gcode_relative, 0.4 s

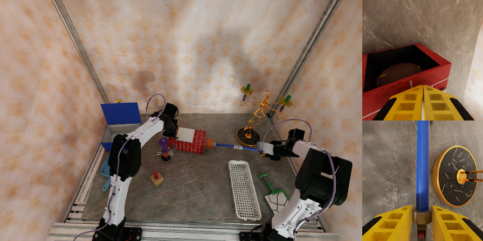R 408 -406 71, 51 35 -79, 86 -13 49, 22. L 513 98 100, 45 -18 -88, 86 -16 48, 0. Camera -86 24 823, 69 3 -72, 4 -100 -1

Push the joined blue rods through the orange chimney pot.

T1 G91 G1 X-0.4 Y10.3 Z-3.3 A0.7 B1.1 C-1.0 S8.0
